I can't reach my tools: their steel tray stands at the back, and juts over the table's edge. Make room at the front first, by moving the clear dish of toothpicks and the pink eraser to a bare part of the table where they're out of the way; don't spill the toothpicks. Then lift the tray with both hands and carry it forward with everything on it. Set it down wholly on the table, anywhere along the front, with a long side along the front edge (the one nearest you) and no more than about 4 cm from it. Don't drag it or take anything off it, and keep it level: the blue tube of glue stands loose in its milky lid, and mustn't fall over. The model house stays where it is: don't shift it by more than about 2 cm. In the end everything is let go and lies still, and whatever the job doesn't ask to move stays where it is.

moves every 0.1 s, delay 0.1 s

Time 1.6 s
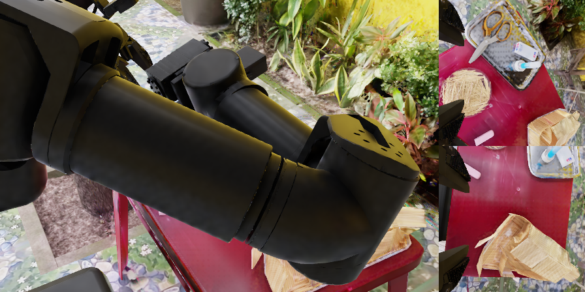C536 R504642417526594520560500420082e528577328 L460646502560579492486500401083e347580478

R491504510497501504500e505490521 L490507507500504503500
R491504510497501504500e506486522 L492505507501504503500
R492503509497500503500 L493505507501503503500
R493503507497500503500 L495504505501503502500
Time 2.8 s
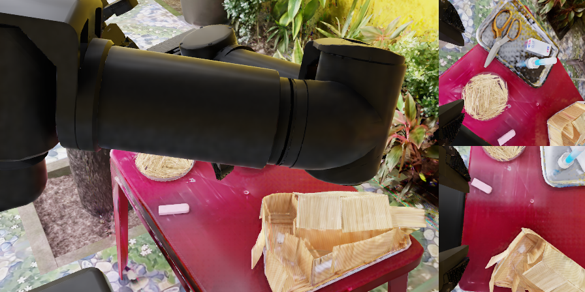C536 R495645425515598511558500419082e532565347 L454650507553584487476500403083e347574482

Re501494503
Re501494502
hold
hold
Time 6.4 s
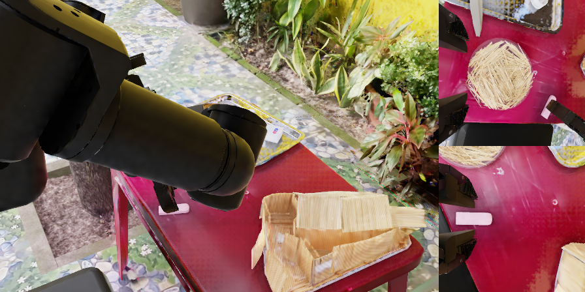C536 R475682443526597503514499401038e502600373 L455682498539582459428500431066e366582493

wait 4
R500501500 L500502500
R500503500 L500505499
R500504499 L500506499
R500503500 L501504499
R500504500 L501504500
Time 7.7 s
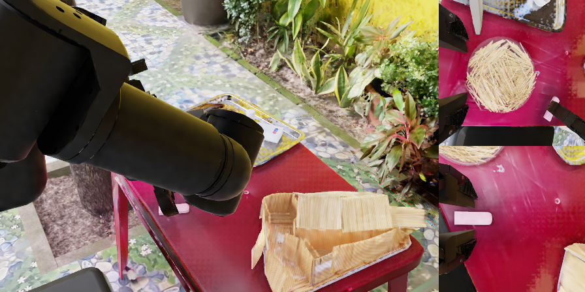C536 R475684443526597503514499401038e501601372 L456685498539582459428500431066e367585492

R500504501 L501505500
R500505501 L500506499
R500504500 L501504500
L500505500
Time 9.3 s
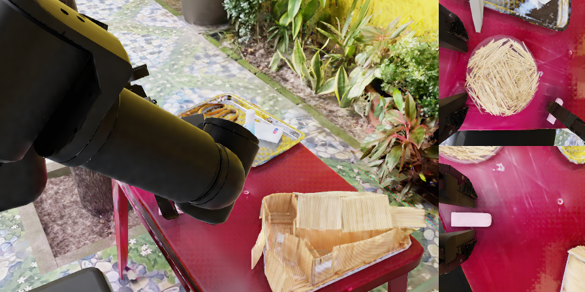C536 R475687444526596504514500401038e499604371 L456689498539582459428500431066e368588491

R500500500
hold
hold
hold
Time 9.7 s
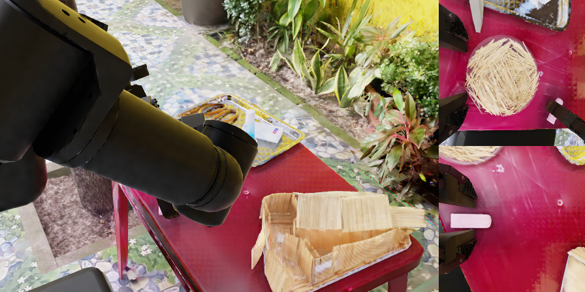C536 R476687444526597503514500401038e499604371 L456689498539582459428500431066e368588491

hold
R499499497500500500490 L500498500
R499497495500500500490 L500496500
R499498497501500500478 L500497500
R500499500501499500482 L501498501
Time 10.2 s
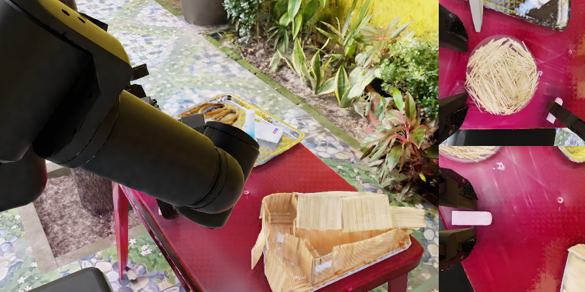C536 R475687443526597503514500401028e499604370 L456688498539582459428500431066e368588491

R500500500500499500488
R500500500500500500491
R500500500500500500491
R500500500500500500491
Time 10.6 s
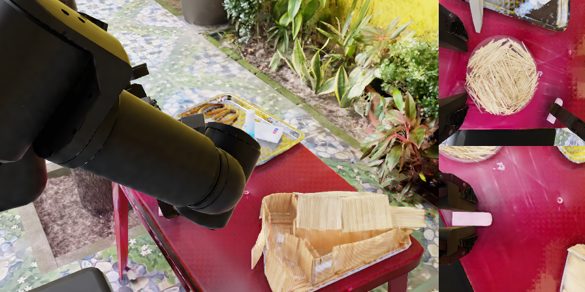C536 R475686443526597504514500401023e499604370 L456688498539582459428500431066e368587491

R499496500
R500492500
R501489501e507490507
R501490502e508488508
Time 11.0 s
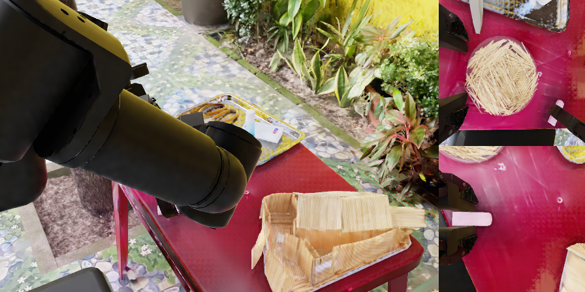C536 R475685442526597503514500401023e500604370 L456688498539582459428500431066e368587491

R501490504
R500492502
R500492501
R501492501
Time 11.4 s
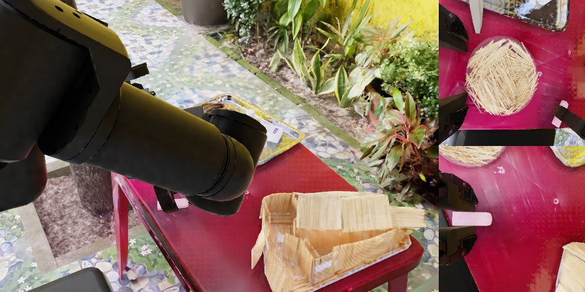C536 R475682442526597503514500401023e502600372 L456688498539582459428500431066e368587491

R501492502e506488508
R501495502e506489508
R502496503
hold
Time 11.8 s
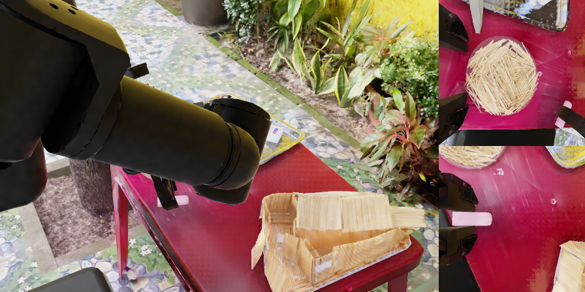C536 R475680442526597503514500401023e504598374 L456688498539582459428500431066e368587491

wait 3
R504499502500498500490 L501500498
R508498503500496500490 L502500496
R519496506501491499490 L503500495500501499500
R526495508501486500490 L504500495
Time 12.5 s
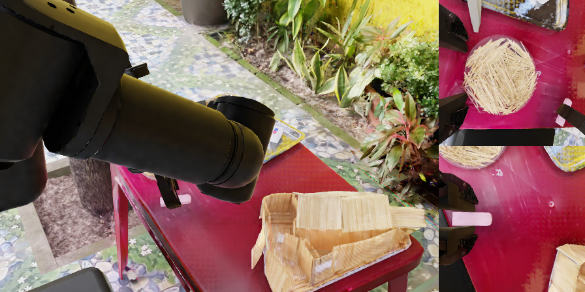C536 R478680443525597505519500402023e506596373 L457688497539582459428500431066e368588491

R532494508500485500490e525475493 L506501497500503500500
R534493509500485499490e523474494 L507501497500506500500
R536494509501485498490 L511500496500509499500
R535496508500485499490 L514500494500510500500
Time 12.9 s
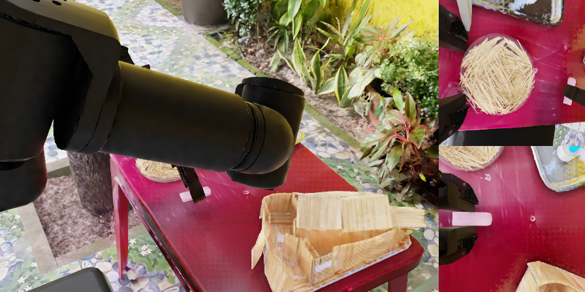C536 R489678446523597511541500409022e515587370 L459688495537582456423500436066e370590491

R535496508500486499490 L519499488501511500500
R536496509500488499490 L523499483501512499500
R536498507500489499490 L523499478500511499500
R536498507500490499490e505493496 L522499476500509499500
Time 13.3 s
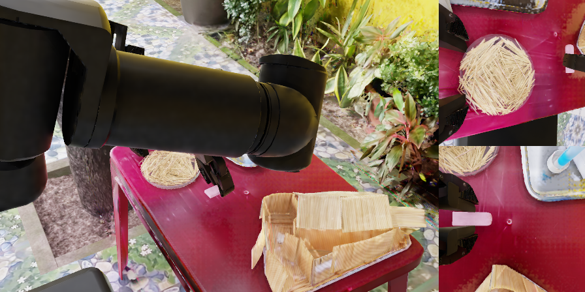C536 R502677450521597516559501419022e520579368 L466688489529582451414500449066e378595490

R536500506500491499490e503497497 L519499474500507500500
R534501508500492500490 L518499472500505500500
R535500508500492500490 L517500471501504499500
R537499509500492499490 L516500470501504499500
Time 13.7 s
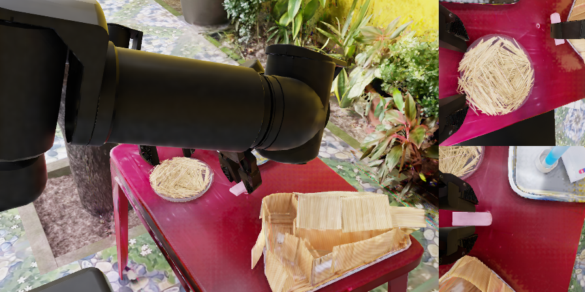C536 R513677452518597518569501428022e522577368 L472688481525582448410500456066e383599489

R537500507500491499490 L515500470
R536500507500491499490e495498511 L515499470500502500500
R536503506499493498490e492502513 L514499470
R529507507500494500490 L514499469
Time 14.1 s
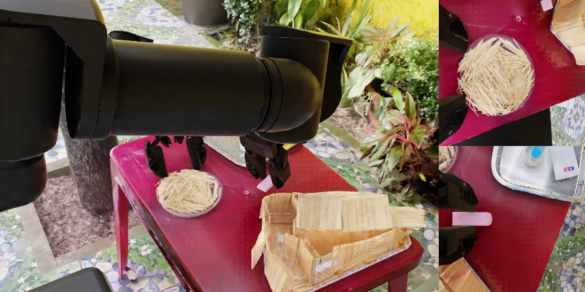C536 R529677457516596521580500439022e521573373 L479688467523582448409500459066e386603486

R518516504500496500490 L514499469
R512523499 L514499469
R502521498 L514499470
R500514498 L513500470
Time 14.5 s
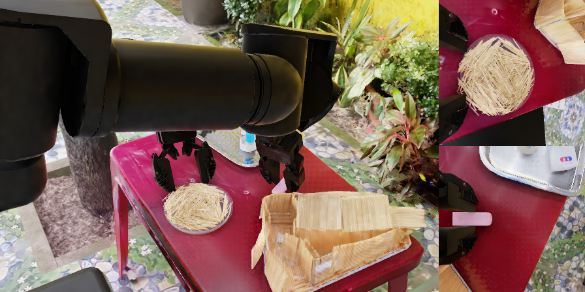C536 R536684459515596522582500443022e516575379 L484688455523582448409500460066e389607482

R501506499 L513499469
R500503499 L513499469
R499501500500499500516e498507499 L514499469
R499501500500499500516e498508498 L514499470
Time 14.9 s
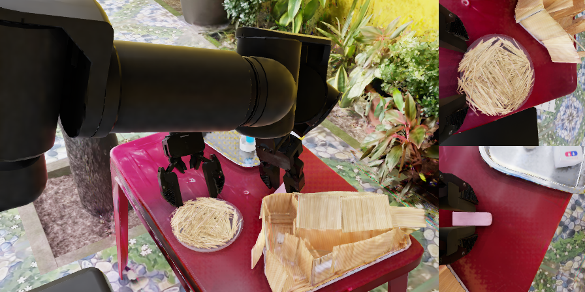C536 R536686458516596522583499444023e515576380 L489688443523582448409500460066e393611478

R497501500500501502513 L512499474500499499500
R499501500500501501506 L510499478
R501496500 L506500486
R500491500 L504499490
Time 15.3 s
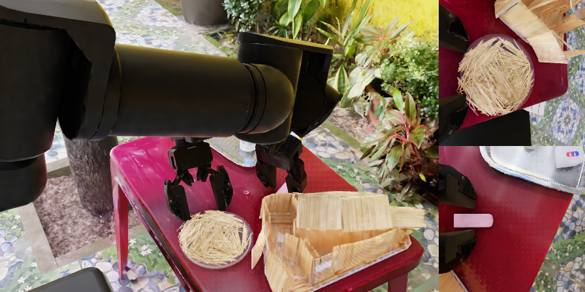C536 R536686458515596522582500443037e515577379 L494688433524582447409500459066e396614474

R500481501 L501498501
R500474503501500500500 L499496507
R500472507505502501500 L497487512
R498474510507504502500e511502480 L495478512
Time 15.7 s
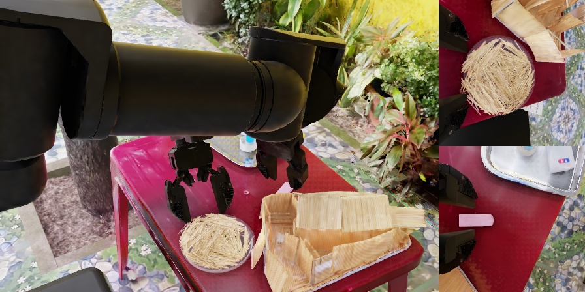C536 R536680458515596522582500443037e518575377 L494687433524582448409500459066e396614474

R499483508505503501495e505505487 L497479510
R496491506503501502495 L498485507
R498496502 L498488504
R501497501501501500500 L499490504
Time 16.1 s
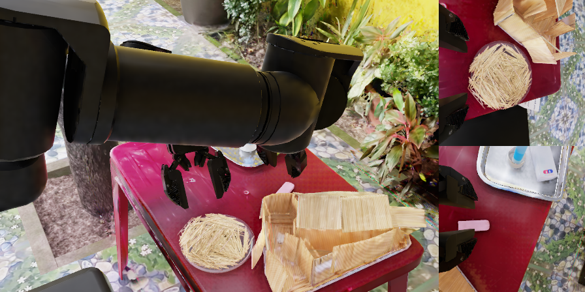C536 R535673461514595528580506440034e521575371 L492679437524582448409500459066e394612477

R501497502 L499492504
R501498501 L499495503
L500495502
L499495502
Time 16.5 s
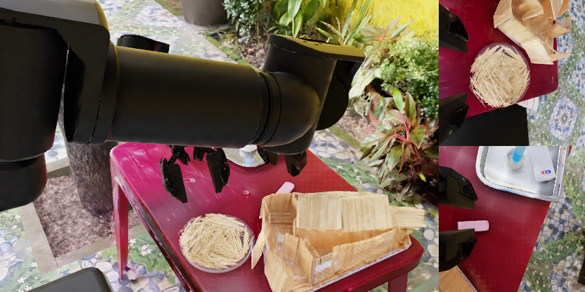C536 R535672461514595528579506439033e521575371 L492676437524582448409500459066e393611478

L499494503
L500494503
L500496502
L500498502
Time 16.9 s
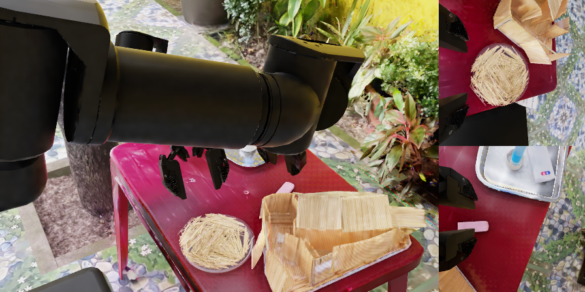C536 R535671462514595529579507440033e521575371 L491674438524582448409500459066e393611479

L500499502
hold
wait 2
L501505498
L502510496
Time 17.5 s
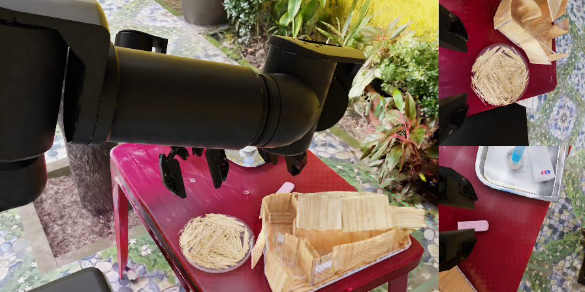C536 R535672461514595529579506439033e521575371 L491674438524582448409500459066e393611479

L503519493
L504524492
L504524491
L504522491
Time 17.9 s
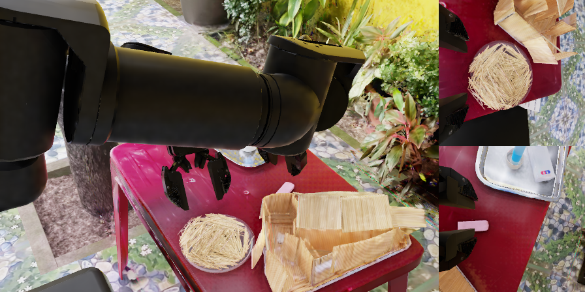C536 R535672461514595529579506439033e521575371 L493682436524582448409500459066e394612476

L504516492
L503511492
L504505493
L504502494
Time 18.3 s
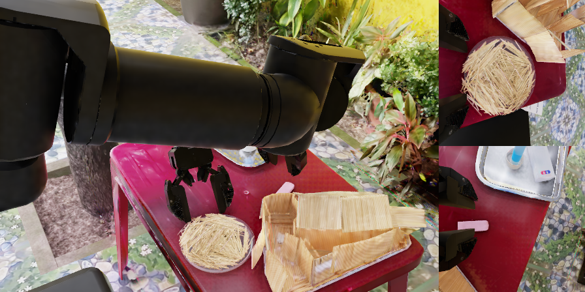C536 R535672461514595529579506439033e521575371 L494687433524582447409500459066e396614474

L504501494
L504501494
L504501494
L504500495
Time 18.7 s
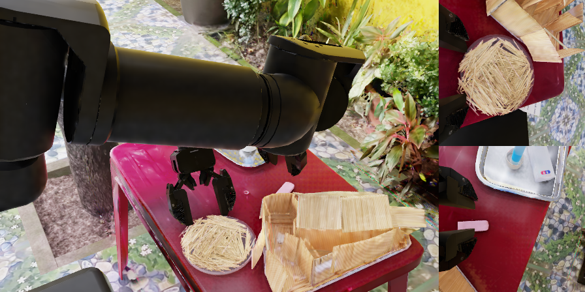C536 R535672461514595529579506439033e521575371 L495688430524582447409500459066e398615473

L500497502
L496494510
L493484517
L492475519
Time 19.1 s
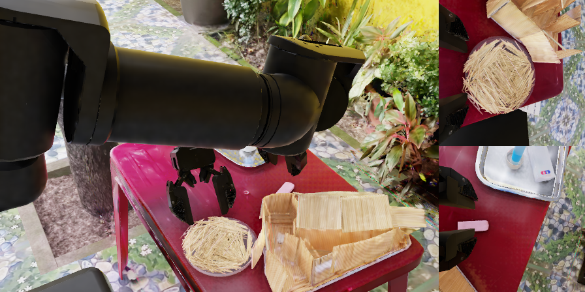C536 R535672461514595529579506439033e521575371 L495686431524582448409500459066e397615474

L495479514
L494482518500496500495
L491482523500493501495
L492484523501494501500
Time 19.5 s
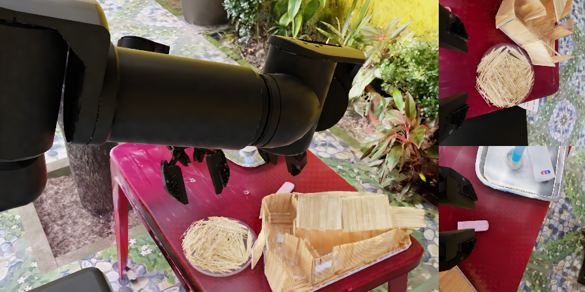C536 R535672461514595529579506439033e521575371 L492678438525582448410500457065e393611478

L492490525500491501494
L491494530500487501495
L491497529501488501500
L491496527500488501494
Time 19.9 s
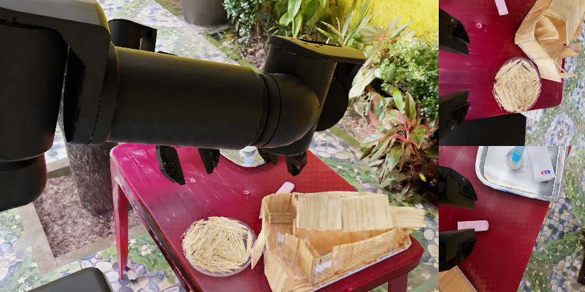C536 R535672461514595529579506439033e521575371 L488672450531582453418499443058e385608481

L490496531500486501495
L492497528500488501500
L492497528500488501494
L491496532500485501495
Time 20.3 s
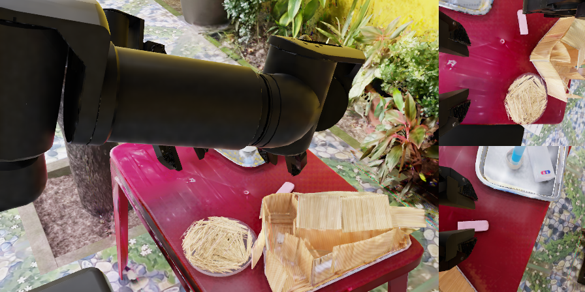C536 R535672461514595529579506439033e521575371 L485671462538583459429497430053e379605481

L491497528500487501500
L491497527500488501494
L491497532500486501495
L493497528500488501500
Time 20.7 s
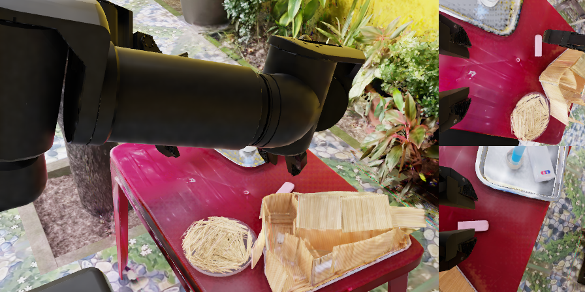C536 R535672461514595529579506439033e521575371 L481670472543583465442496419048e374604480

L493497527500488501494
L494496532499485501495
L495497527500488501500
R500500501501500500500 L496498528500488500495
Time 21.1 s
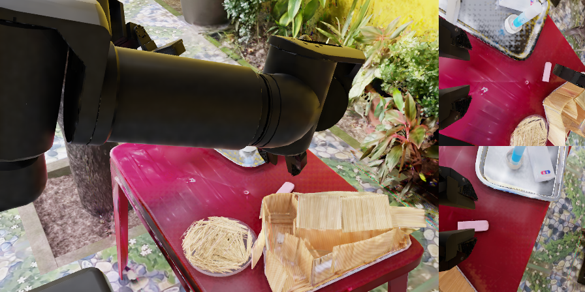C536 R535672461514595529579506439033e521575371 L478668484548584473459495409042e371604478

R499500501 L496499532499485501500
R498500502 L497499527499487501500
R497500503502501500500e499507495 L501498527499488500500
R497500504503502499500e500509493 L501499533499485501500
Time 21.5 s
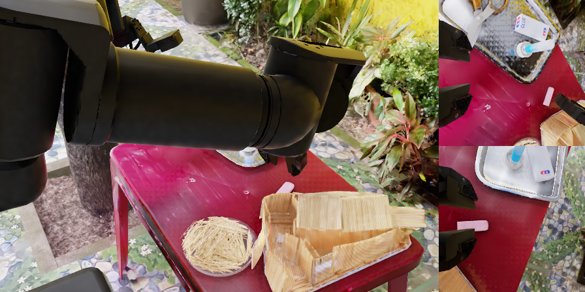C536 R535672462515594529579507439033e521576370 L476667497551584482477493403037e372606476

R496501502 L501498527500488500500
R496500504503501499500 L504498526499488500500
R497500506504502498500 L504500532498484501500
R496501504503502499500 L505498526500489500500
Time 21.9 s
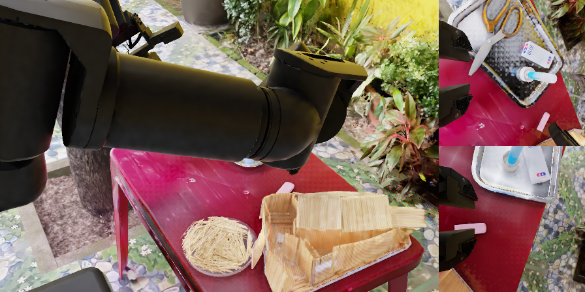C536 R534672463517593532578508438033e521578368 L476667506552585489493491401037e375608475

R495501505504502499500 L507499524500489499495
R495501507505504497500 L508502531499485500495
R494502505503502498500 L506500522499490500500
R492501507504502499500 L509499522499490500500
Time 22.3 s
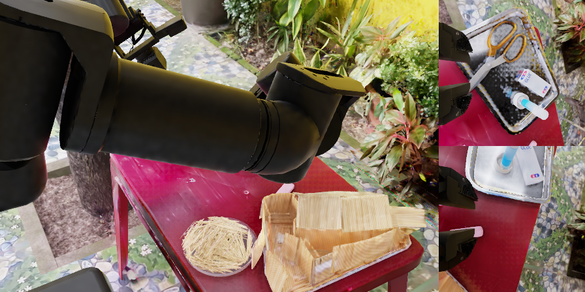C536 R534672465521591536575509435033e521581365 L478668518553585498513490401034e382611475

R495500509506504497500 L510502529499486501500
R491502509507504497500 L514501533499485500500
R490503509507504497500 L515500533499485499500
R491502509506505497500 L515501533498484499500
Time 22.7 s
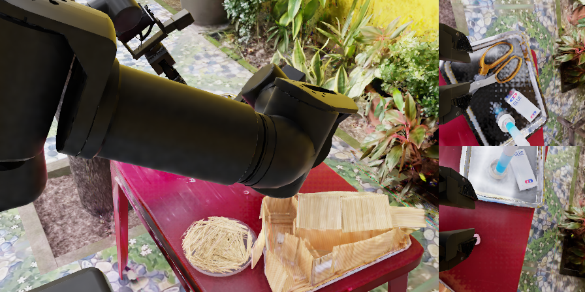C536 R531672469527586543572511431033e519586363 L482669530552585507532488406033e394612476

R490502509506505497500 L515502532498484500500
R490502510506504496500 L515501532498485500500
R489503510506504497500 L516501532498485499500
R489505510505503498500e487517502 L516503531499486499500
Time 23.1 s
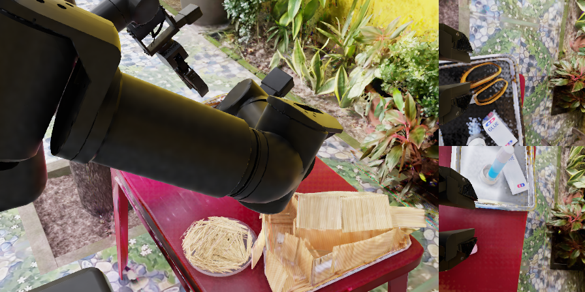C536 R529673473535580548567514427033e516591363 L487670543549586516552486416033e408612477

R491506509504503498500e487515503 L516505526499489499500
R494505505502503499500 L511504516499494499500
R497504503 L510505512500497500500
R498503503 L510509511500497500500
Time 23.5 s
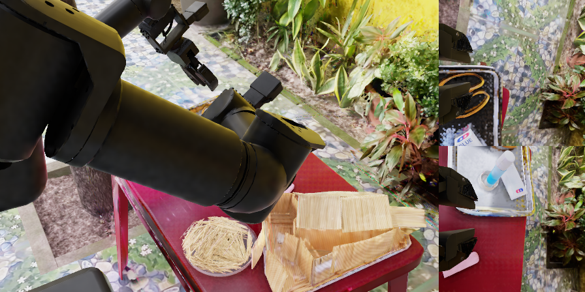C536 R526675476539577550565515426033e512595364 L492672552548585521562484423033e418609478

R497503504501500500500 L510508508
R497502504 L508507507
R498503502 L506505507
R499501502 L504504505
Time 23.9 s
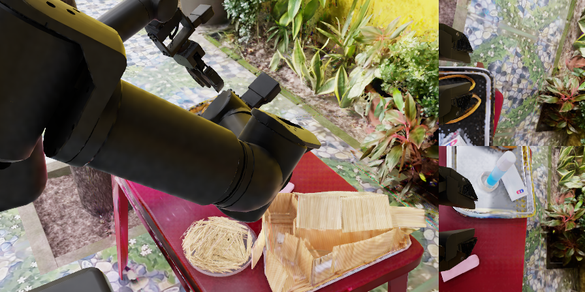C536 R525676477539577550565515425033e511596365 L496675556548585522564483425033e422606480

R498501501 L503504505
R498501501 L503504504
R498501501 L503504504
R499501502 L503504504
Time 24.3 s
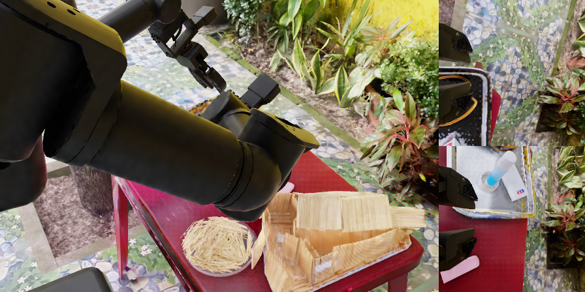C536 R525676477539577550565515425033e511596365 L498677557548585522564483425033e424604481

R499501502 L502503503
L500502502
L499501502
L499501502
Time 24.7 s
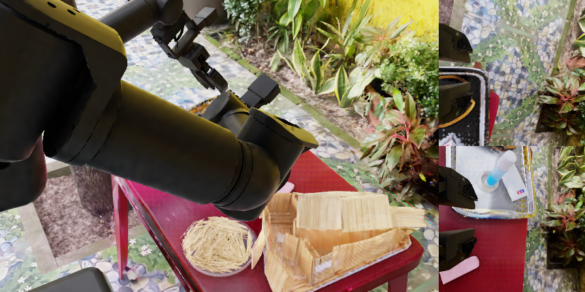C536 R525677477539577550565515425033e511596366 L499678558548585522564483425033e425603482

hold
hold
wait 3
R499501502 L501501501
R499503504 L503503501500502501500
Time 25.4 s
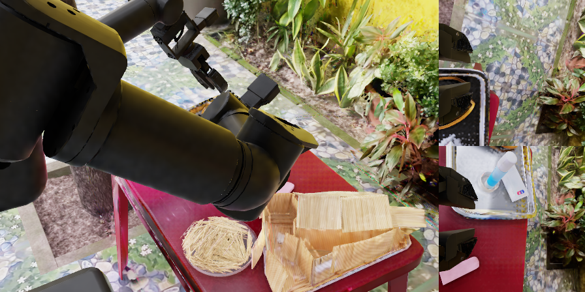C536 R525677477539577550565516426033e511596366 L498678558547585522564484425033e425603482

R499507505 L504505501499504501495
R501509504 L505506501499504501495
R501511502 L503508502
R502512500 L503509500
